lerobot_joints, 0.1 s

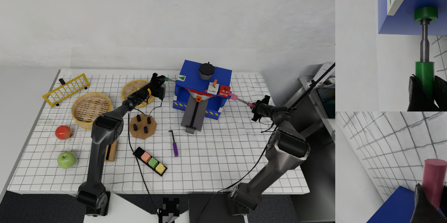R joints -29 108 -70 54 26 41, 456 -469 114, 69 1 -72, -66 41 -63, 20. L joints -17 136 -102 47 -28 48, 612 29 153, 79 -60 -16, -16 6 -99, 19. Camera -104 22 910, 55 -2 -84, 0 -100 2
{"right_j1.pos": -29.3, "right_j2.pos": 108.0, "right_j3.pos": -69.7, "right_j4.pos": 54.0, "right_j5.pos": 26.0, "right_j6.pos": 41.3, "right_grip.pos": 20, "left_j1.pos": -17.0, "left_j2.pos": 135.7, "left_j3.pos": -101.6, "left_j4.pos": 47.0, "left_j5.pos": -27.9, "left_j6.pos": 47.5, "left_grip.pos": 20}

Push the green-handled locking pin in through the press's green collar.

{"right_j1.pos": -29.3, "right_j2.pos": 108.1, "right_j3.pos": -69.7, "right_j4.pos": 54.2, "right_j5.pos": 26.4, "right_j6.pos": 41.5, "right_grip.pos": 0, "left_j1.pos": -17.3, "left_j2.pos": 135.9, "left_j3.pos": -101.6, "left_j4.pos": 46.9, "left_j5.pos": -28.4, "left_j6.pos": 47.3, "left_grip.pos": 0}
